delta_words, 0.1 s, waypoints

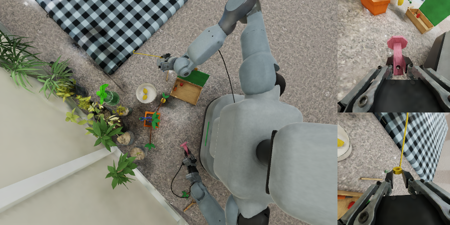R -57 1039 426, -42 77 48, -1 -53 85, 24. L 120 1173 -203, -18 65 74, 80 -35 50, 21. Camera 1251, -1 100 6, 100 1 0

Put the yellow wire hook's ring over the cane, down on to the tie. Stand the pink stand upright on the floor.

R left 16 up 31 near 28 tipaway 5 ccw 8 tipleft 3 close 24 L left 10 up 2 away 3 tipnear 2 ccw 6 tipright 7 close 21
